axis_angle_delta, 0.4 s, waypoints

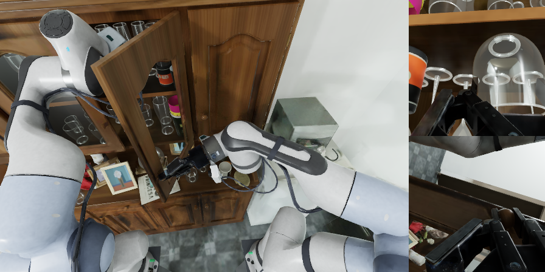R 187 102 523, -34 91 -25, -35 13 93, 22. L 548 248 703, 67 0 -74, 0 100 0, 73. Camera -121 -36 1069, 66 -2 -75, -6 -100 -3

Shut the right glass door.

right position: -0.3 0.1 0.0; rotation: -0.32 0.29 0.90 0.3; gripper: 0.0
left position: -0.1 0.0 -0.4; rotation: 0.85 0.42 -0.31 0.3; gripper: 3.7
